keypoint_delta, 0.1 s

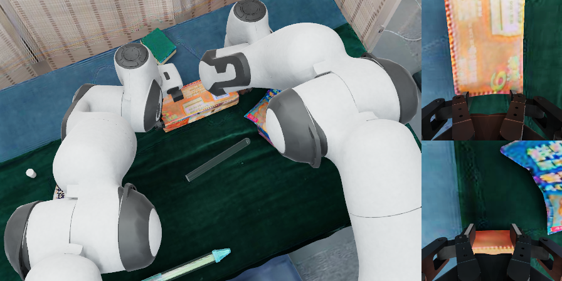R 69 1213 593, -4 100 -1, 40 0 -92, 50. L -148 1217 492, 4 100 0, 39 -1 -92, 48. Camera 1252, 0 94 33, 100 0 0

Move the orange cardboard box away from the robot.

R491499496498501504501501495 L508500504499499500499499500
